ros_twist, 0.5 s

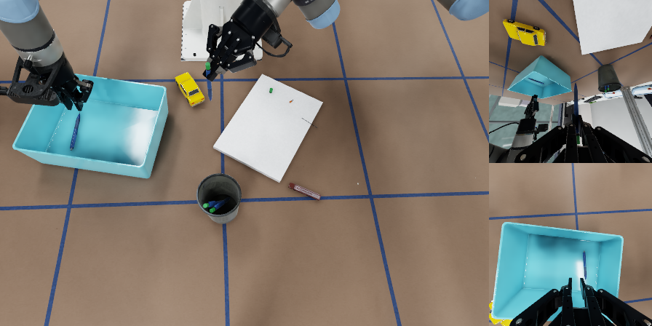R 383 -365 143, -1 -7 -100, -9 -99 7, 22. L 393 -30 260, 57 -65 -50, 75 66 0, 10. Camera 847 -9 802, -41 7 -91, 6 100 5

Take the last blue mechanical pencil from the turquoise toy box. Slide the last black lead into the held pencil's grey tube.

right_twist: {linear: {x: -0.005, y: -0.011, z: -0.002}, angular: {x: -0.02, y: -0.01, z: 0.02}}
right_gripper: {position: 0.022}
left_twist: {linear: {x: 0.000, y: 0.000, z: 0.000}, angular: {x: 0.00, y: 0.00, z: 0.00}}
left_gripper: {position: 0.000}
